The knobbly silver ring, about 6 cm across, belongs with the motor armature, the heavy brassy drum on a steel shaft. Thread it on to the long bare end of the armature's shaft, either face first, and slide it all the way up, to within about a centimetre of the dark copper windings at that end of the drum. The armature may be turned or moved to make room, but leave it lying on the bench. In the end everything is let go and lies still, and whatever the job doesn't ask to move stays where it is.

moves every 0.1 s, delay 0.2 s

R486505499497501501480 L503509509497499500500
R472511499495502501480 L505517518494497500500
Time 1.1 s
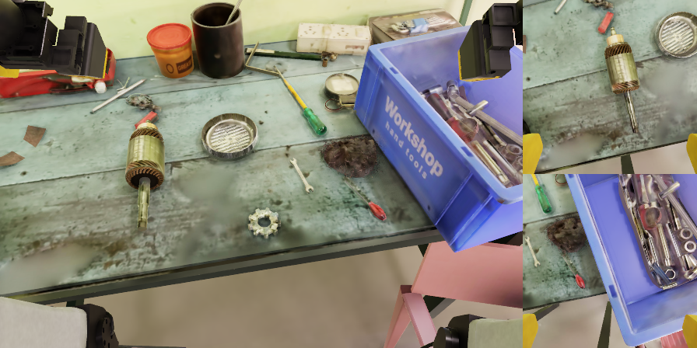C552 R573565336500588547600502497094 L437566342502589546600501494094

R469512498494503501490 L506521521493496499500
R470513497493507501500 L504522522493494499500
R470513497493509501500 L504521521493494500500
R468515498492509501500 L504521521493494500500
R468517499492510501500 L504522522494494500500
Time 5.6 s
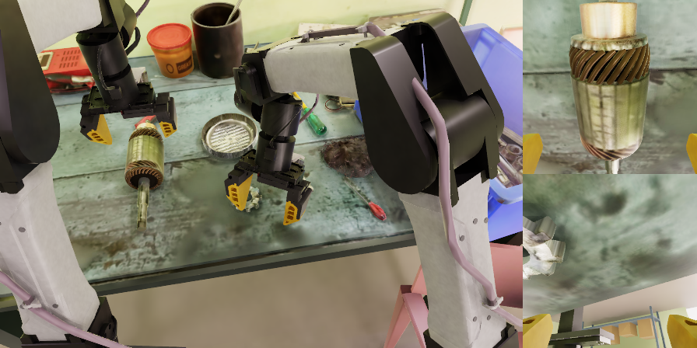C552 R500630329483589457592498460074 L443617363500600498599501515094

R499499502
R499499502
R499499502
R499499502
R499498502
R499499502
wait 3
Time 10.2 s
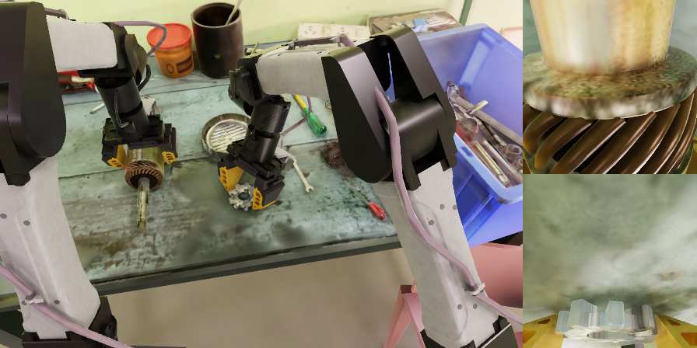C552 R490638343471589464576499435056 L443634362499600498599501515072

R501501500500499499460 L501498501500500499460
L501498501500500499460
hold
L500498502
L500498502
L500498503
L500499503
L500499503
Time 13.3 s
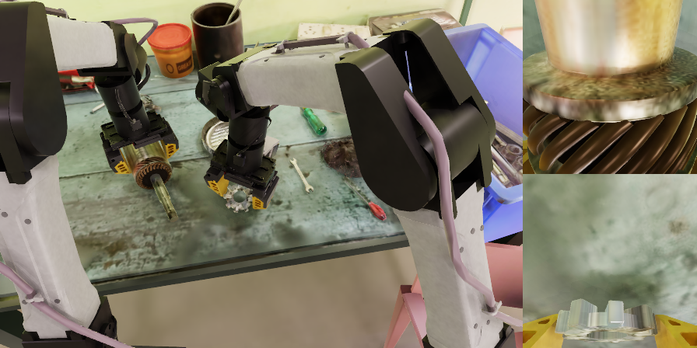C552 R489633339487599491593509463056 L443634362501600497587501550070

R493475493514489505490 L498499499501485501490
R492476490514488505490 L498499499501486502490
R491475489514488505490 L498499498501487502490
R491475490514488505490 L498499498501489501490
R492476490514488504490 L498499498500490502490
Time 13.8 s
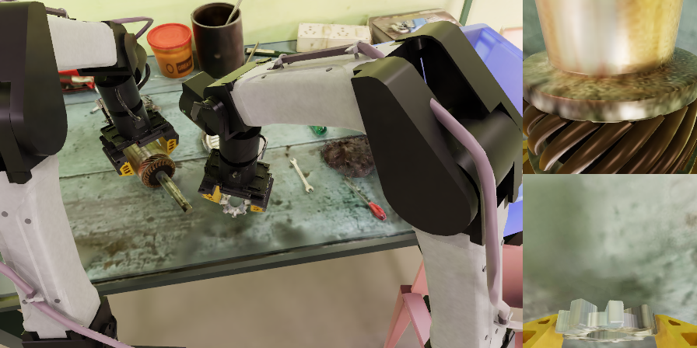C552 R487632337489599505597512478056 L443634363501600497579501562070

R493477492510490505490 L498499498500492502490
R495477494507493505490 L498499498501493502490
R496478496504496506490 L498499498501494502490
R495478496503497506490 L498499498501495502490
R494478495503497507490 L498499498500496502490
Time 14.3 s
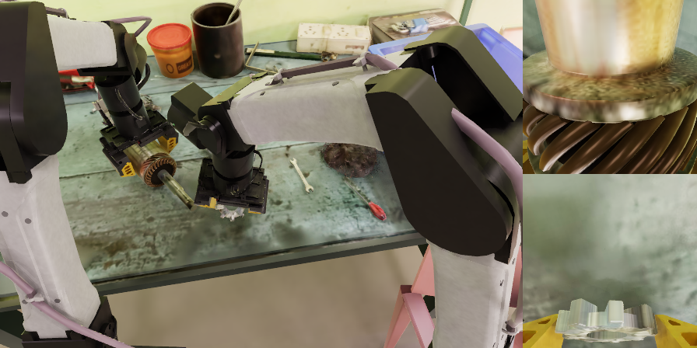C552 R486631335489598515599512491056 L443634363502600497575501567070

R494478495503497507490 L498499498500497502490
R494480496502497507490 L497499498
R495486496501498506490 L498499498
R497493497499499504490 L498499498
R499499497 L498499498
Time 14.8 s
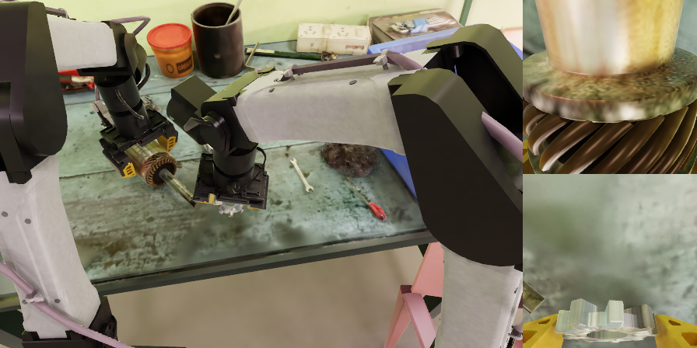C552 R485627335486597519599516494056 L443634363501600497571501570070

R499501498 L498499498
L498499498
L498499498
L498499498
L498499498
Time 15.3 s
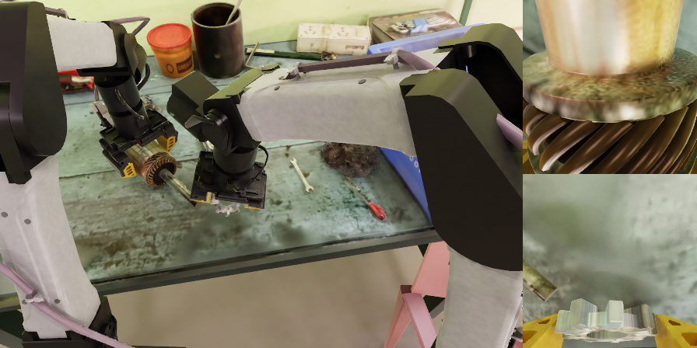C552 R484626334482597518598519495056 L443634363501600497570501571070

L498499498
L498499499
L498500499
L498499499
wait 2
R499501496506495499490 L499500500500501500525
R496502492512489499490 L500500500500500500525
R495501490517485498490 L501500500500500499521
R494498491520483498490 L507508498497499495500
R496498495522482497490 L510500497496499493500
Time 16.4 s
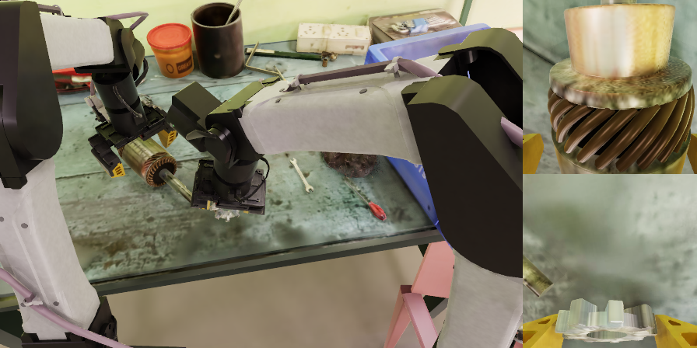C552 R484628332481596522598519501056 L441631363496600501571502571093

R498499497522482496490 L511486498496499492500
R499500499521483495490 L510471505498499492500
R499500500521483495490 L508462512501499492500
R500498501516488495490 L508474515503498492500
R500499501516488495490 L504478516501498491500
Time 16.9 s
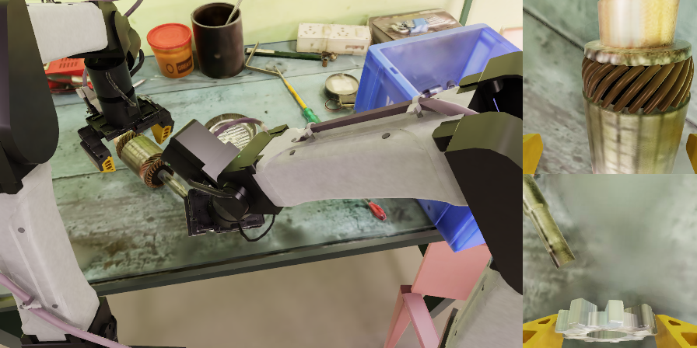C552 R481629329472588540594517529056 L440623360494600496571507570094

R497498503518487497490 L501477515499498491500
R498498502515489497490 L502484517500498491500
R499499502515488496490 L499491522499499491500
R497498503517487497490 L497495522495499491500
R498498502515489497490 L498500523496499491500
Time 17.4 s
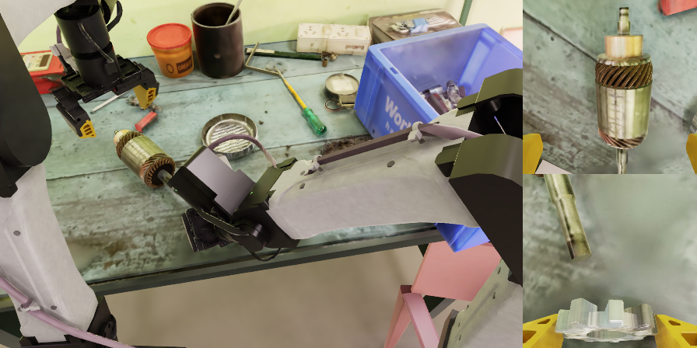C552 R479631328466580550588509546056 L437606364493600501571504571094

R499499501513489495490 L496506526497499491500
R498498503513490496490 L496510524496500491500
R497497503513491497490 L495513524497499491500
R498499502511492497490 L497515522497499491500
R499500501508494497490 L502517518496499490500
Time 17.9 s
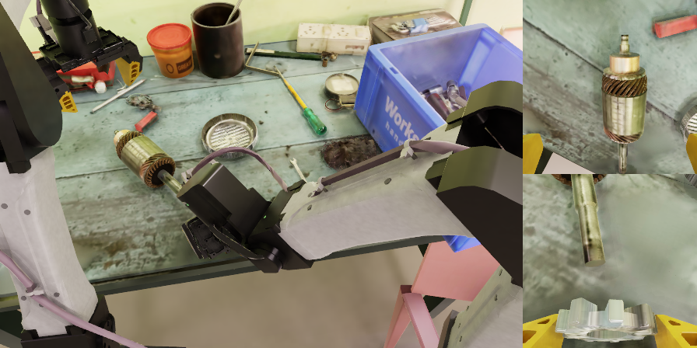C552 R478631329459572556581501558056 L432598369493600500570505571094

R498501502511491497490 L506520515496499490500
R496502504515487497490 L509523512496499490500
R496505504513489496490 L510523510496499490500
R496510504508491493490 L510524509495499490500
R496514504505494493490 L510522508496499490500
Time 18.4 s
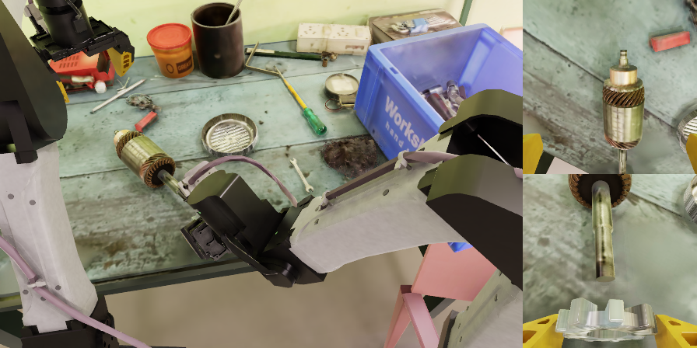C552 R476629330451562561574493567056 L428596373493600501571504571094

R494512504504495496490 L510516506497499491500
R493510505503495497490 L509508504499500493500
R495509504502497497490 L507502502500500496500
R497508504501498498490 L504500502
R497505504 L502501501
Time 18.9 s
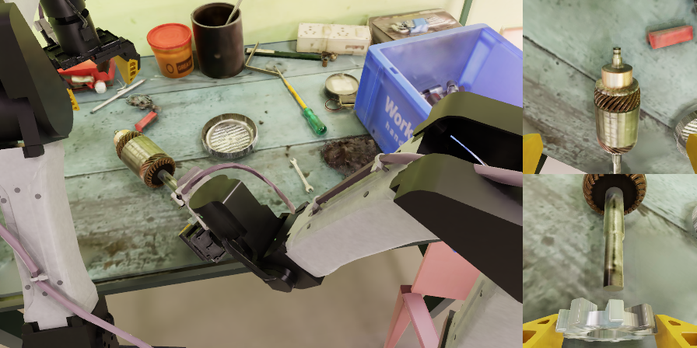C552 R474631331447558562567483572056 L430601374499600497570503571094

R497504504
R498505504
R498505504
R498504503
R497500502
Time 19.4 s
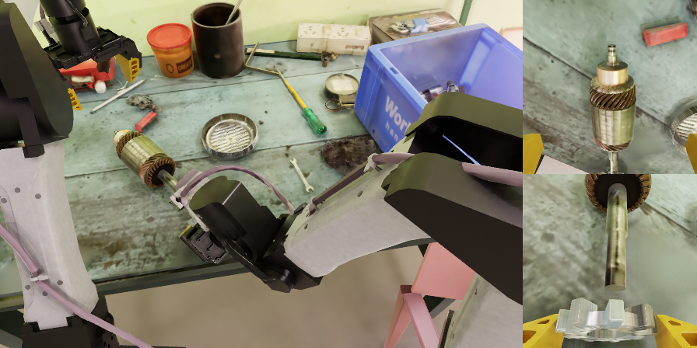C552 R474632331447558562566482573056 L430601375501600498570501571094

R497498502
R497497502
R497497502
R497497502
R498498501
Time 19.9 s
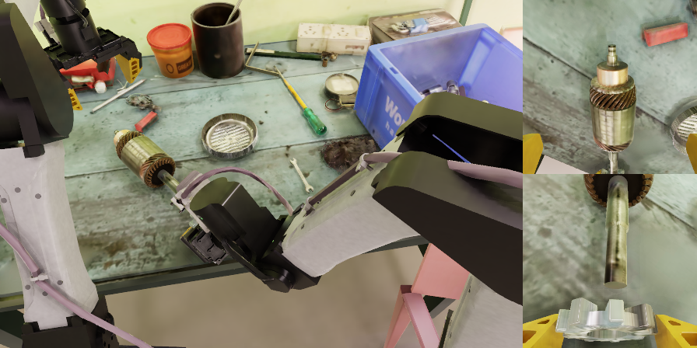C552 R474633332448559562566482573056 L430601375501600497570501571094

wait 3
R499499503
R498497505500502500490
R498497505
R499498505
R500501505499503499490
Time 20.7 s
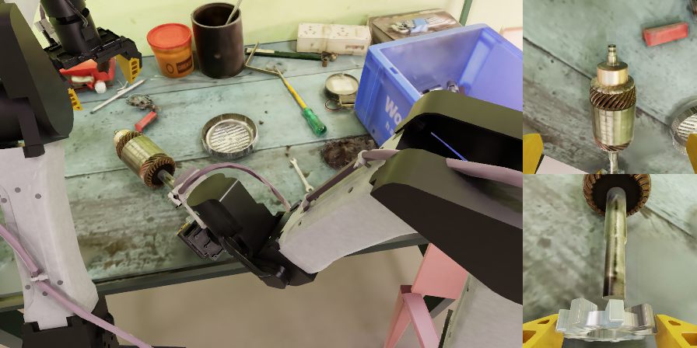C552 R473632333447558562566482573056 L430601375501600497570501571094

R501502504499503498490
R502502502
R503501501
R504502501
R504501501
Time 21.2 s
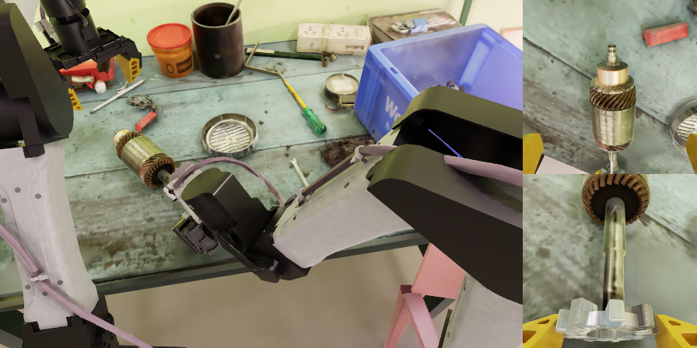C552 R471631334447558562567482572056 L430601375501600497570501571094

R504501501
R503501501
hold
hold
hold
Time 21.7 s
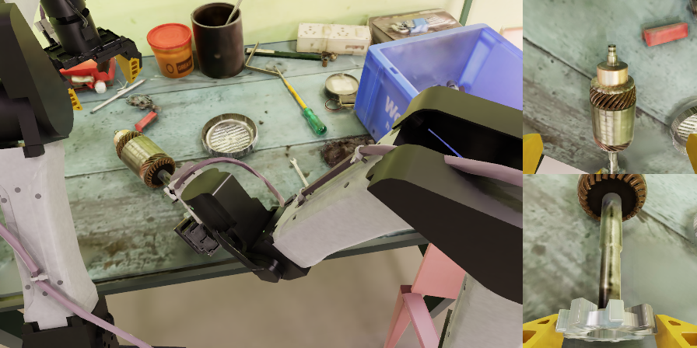C552 R472631335449558563567482572056 L430601375501600497570501571094

hold
hold
R498500501
R497500502
R495500504
R495502505
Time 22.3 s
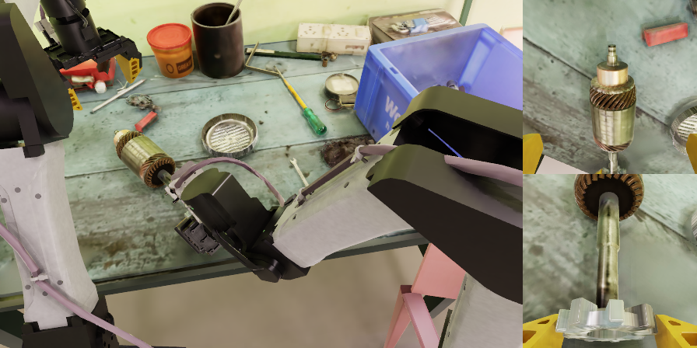C552 R472631335449558564568482571056 L430601375501600497570501571094

R495503506
R495503506
R497502504
R498501503
hold
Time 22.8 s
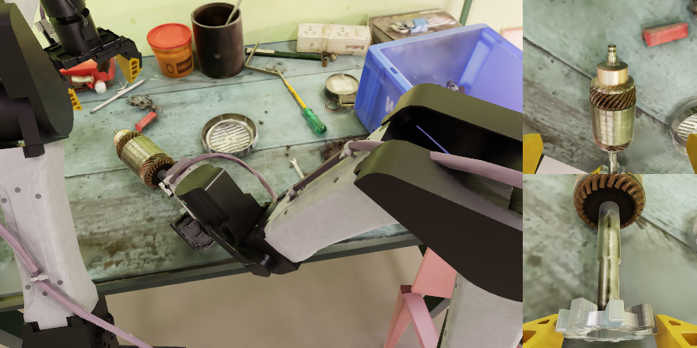C552 R470631337450558564568482571056 L430601375501600497570501571094

hold
hold
hold
hold
hold
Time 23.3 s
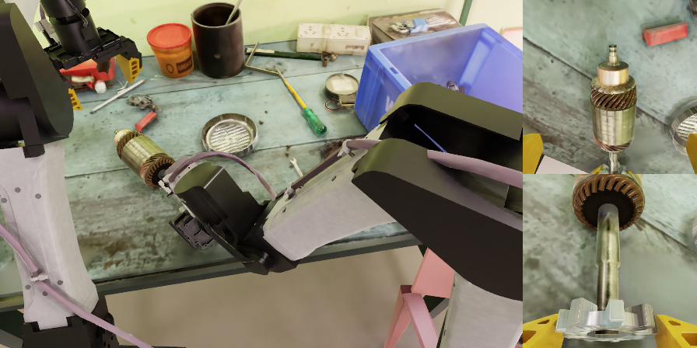C552 R470631337450558564569482570056 L430601375501600497570501571094

R499501499
hold
hold
hold
R494500505
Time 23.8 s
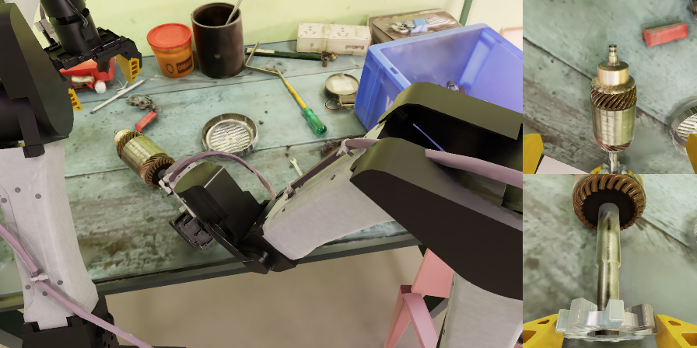C552 R469631337449558564568482571056 L430601375501600497570501571094

R489500511
R485500516
R484500517
R482500518
R482500518
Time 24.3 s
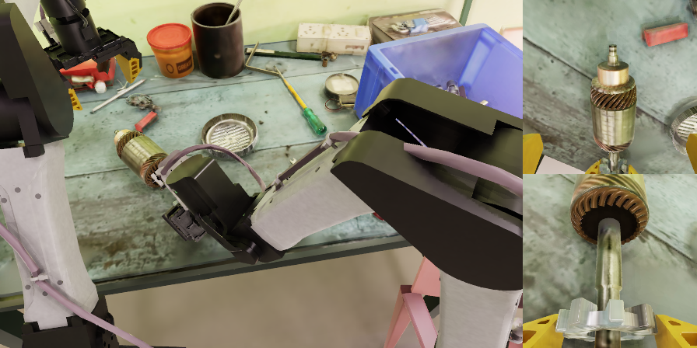C552 R466631341449558564568482571056 L430601375501600497570501571094

R488501511
R489500510
R490501510
R489501511
R493501507
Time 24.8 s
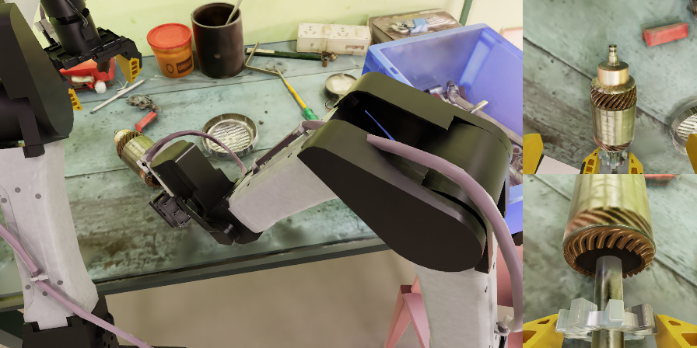C552 R460631347449558563568482571056 L430601375501600497570501571094

R494501505
R495501505
R494501506
R494502506
R494502506
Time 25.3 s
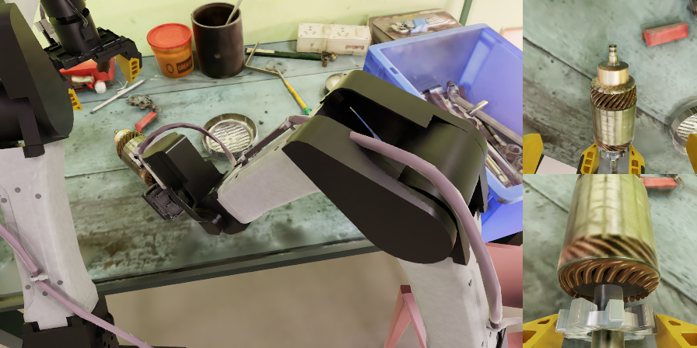C552 R456631351449558564568482571056 L430601375501600497570501571094

R494502505
R497501504
R499501502
hold
hold
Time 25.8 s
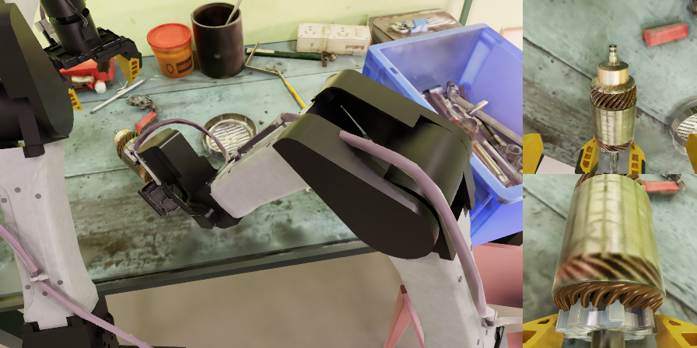C552 R454632353449559563568482571056 L430601375501600497570501571094

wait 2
R499500501500500501522
R499500501500500501522
R499501501500500500519
R500501498
R500501497
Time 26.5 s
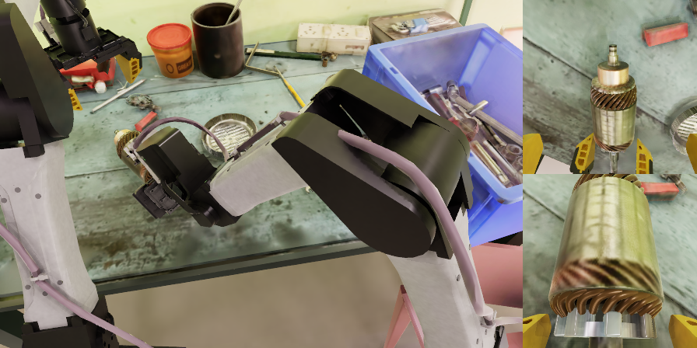C552 R453632354449558563568482571076 L430602375501600497570501571094

R501501497
R504494494
R507486490
R512474486
R517460483
R519443482502500503500
R519436481502500503500
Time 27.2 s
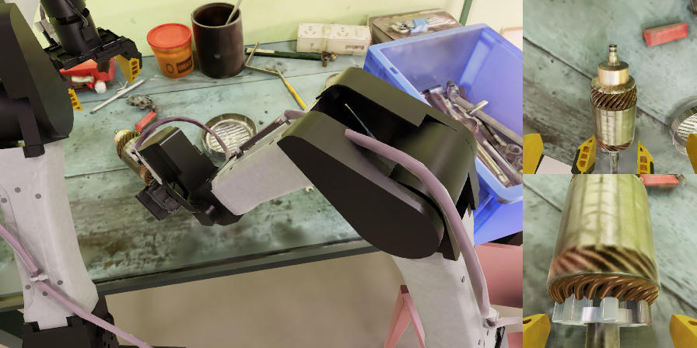C552 R456631352451561562568482571077 L430602375501600497570501571094

R514455484
R508476489
R506495491
R506500491
R506500491
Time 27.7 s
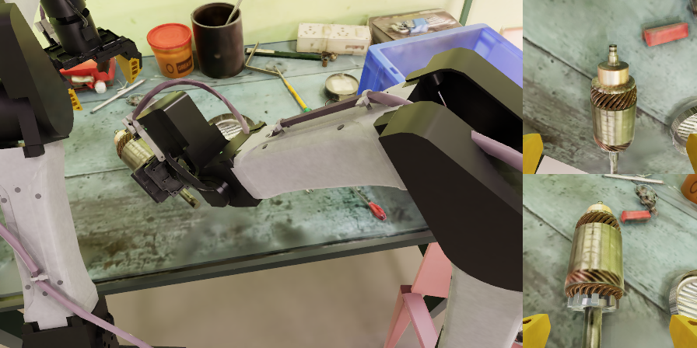C552 R459613349449558564568482571077 L430602375501600497570501571094

R506500491
R505497494
R503494497
R502494500
R501498500
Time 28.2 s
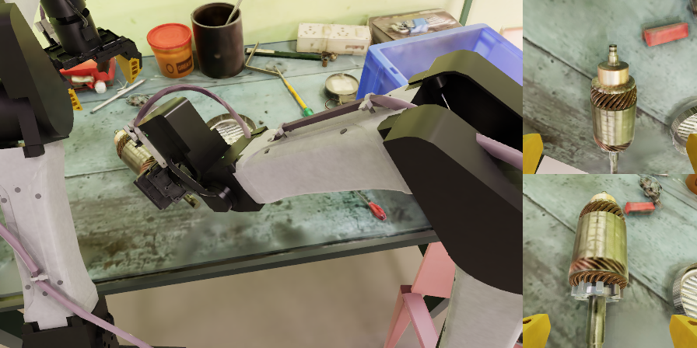C552 R460614347449559563567482572077 L430602375501600497570501571094

hold
hold
hold
hold
hold
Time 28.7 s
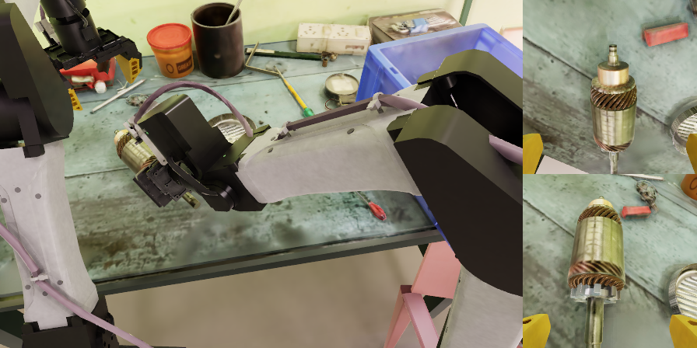C552 R461613347449558563568482571077 L430602375501600497570501571094

hold
hold
hold
hold
hold
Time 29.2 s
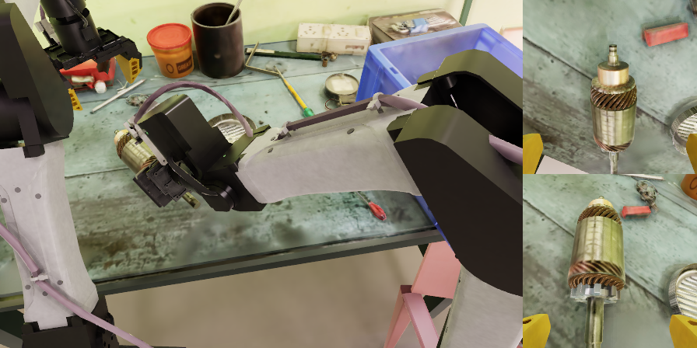C552 R461613347449558563568482571077 L430602375501600497570501571094

hold
hold
hold
hold
hold
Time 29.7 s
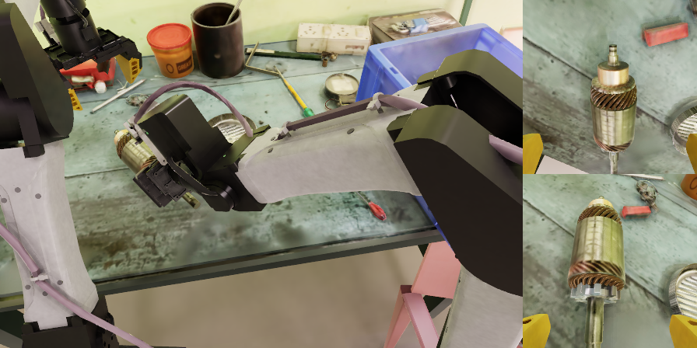C552 R461613347449558563568482571077 L430602375501600497570501571094

done
